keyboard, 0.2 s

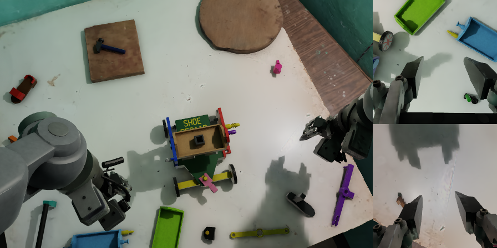R 316 840 248, -15 99 4, -89 -15 42, 44. L -149 752 79, 14 98 -14, -82 4 -57, 52. Camera 922, 0 94 33, 100 0 0

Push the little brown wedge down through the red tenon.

R> d20 f1 s6 i5 q5 l4 L> a21 f10 s19 e8 x1
